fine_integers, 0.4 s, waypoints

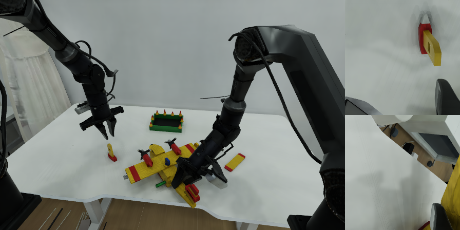R 180 -40 43, -40 58 -71, -41 58 71, 30. L 302 221 121, 2 -6 -100, 77 -64 6, 18. Camera -175 -57 511, 85 9 -52, 11 -99 0
17962,-3979,4266,8193,-25832,-10724,2994,30194,22137,12123,27834,13094,-139,1843

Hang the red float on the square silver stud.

17970,-3960,4259,8215,-25841,-10728,0,30574,22843,11695,27898,14250,60,1889
